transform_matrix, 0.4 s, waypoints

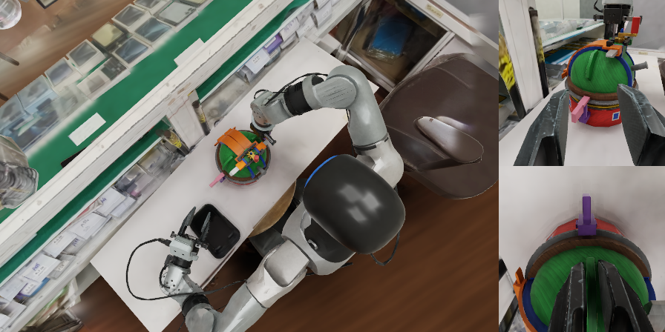R 274 -64 122, 1 2 -100, -100 1 -1, 9. L 213 201 157, 45 -89 5, -89 -45 0, 33. Camera 82 155 919, 18 -16 -97, -67 -74 0
right matrix: -0.006 -1.000 0.013 0.274 -1.000 0.007 0.016 -0.064 -0.016 -0.013 -1.000 0.122; gripper: 0.009
left matrix: -0.023 -0.891 0.454 0.213 0.050 -0.454 -0.889 0.201 0.999 0.003 0.055 0.157; gripper: 0.033

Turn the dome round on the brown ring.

right matrix: -0.345 -0.939 0.006 0.250 -0.939 0.345 0.016 -0.060 -0.017 -0.001 -1.000 0.123; gripper: 0.008
left matrix: -0.023 -0.891 0.454 0.213 0.050 -0.455 -0.889 0.201 0.998 0.002 0.055 0.157; gripper: 0.032
